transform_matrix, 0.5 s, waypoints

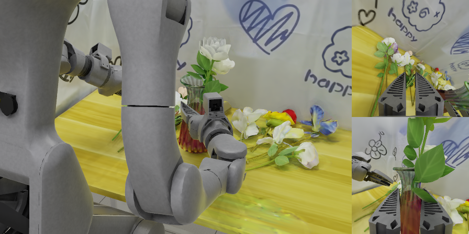R 497 -97 142, 81 57 -9, 58 -82 0, 74. L 535 90 123, 73 -35 -58, 8 -80 59, 31. Camera -601 -542 744, 80 37 -48, 42 -91 0
right matrix: 0.074 0.577 0.814 0.497 0.048 -0.817 0.575 -0.097 0.996 -0.003 -0.088 0.142; gripper: 0.074
left matrix: 0.676 0.081 0.733 0.535 0.479 -0.804 -0.353 0.090 0.561 0.589 -0.582 0.123; gripper: 0.031

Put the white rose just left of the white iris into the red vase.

right matrix: 0.074 0.578 0.813 0.497 0.048 -0.816 0.576 -0.097 0.996 -0.004 -0.088 0.142; gripper: 0.069
left matrix: 0.717 0.382 0.583 0.556 0.586 -0.783 -0.209 0.103 0.377 0.492 -0.785 0.071; gripper: 0.033
